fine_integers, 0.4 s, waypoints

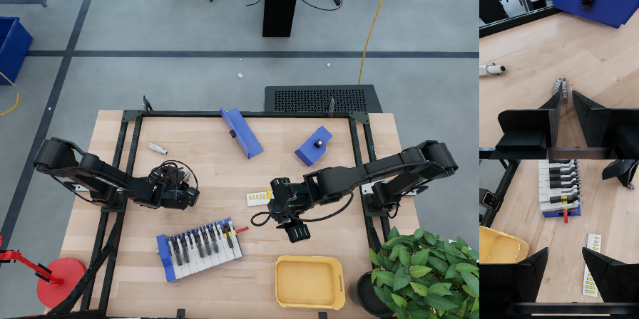R -83 -99 139, -14 46 -88, 96 28 -1, 54. L 80 222 17, 63 -32 -71, -48 -87 -3, 18. Camera -293 -2 1013, 42 2 -91, 1 -100 -2
-8272,-9902,13901,-16237,-21632,-4071,5417,8047,22205,1699,26659,-7047,11179,1825

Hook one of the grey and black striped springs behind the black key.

-8272,-9902,13890,-16238,-21635,-4069,5528,8280,22127,1333,26668,-7086,11176,1444
